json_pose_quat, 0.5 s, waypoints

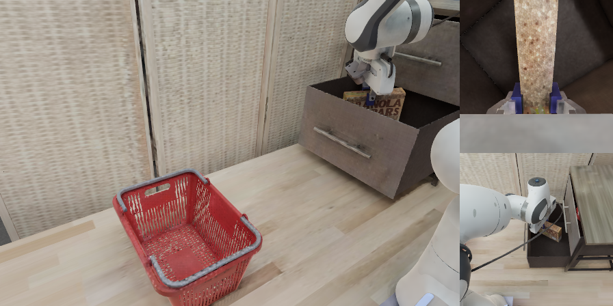R 414 -281 233, -1 -14 -99, -83 55 -7, 27. Camera -71 524 544, 71 -48 -51, -55 -83 3
{"arm": {"position": [0.414, -0.281, 0.233], "rotation": [0.035, 0.469, -0.880, 0.059], "gripper": 0.027}}

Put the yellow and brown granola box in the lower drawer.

{"arm": {"position": [0.415, -0.289, 0.181], "rotation": [0.014, 0.521, -0.853, 0.025], "gripper": 0.025}}
